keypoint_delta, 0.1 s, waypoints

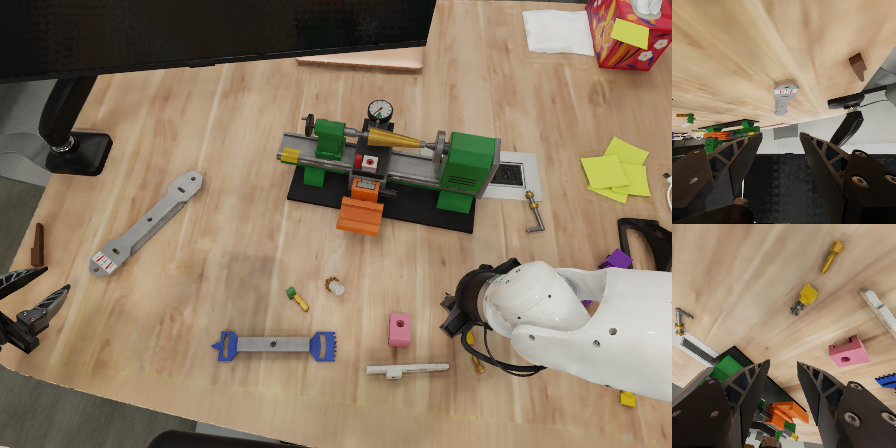R 194 710 262, -12 89 44, -74 22 -64, 34. L -449 685 264, 42 43 80, -85 -12 52, 48. Camera 802, 0 88 47, 100 0 0

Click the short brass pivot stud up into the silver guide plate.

R541521412497494511472480527 L531490558496542476486538477
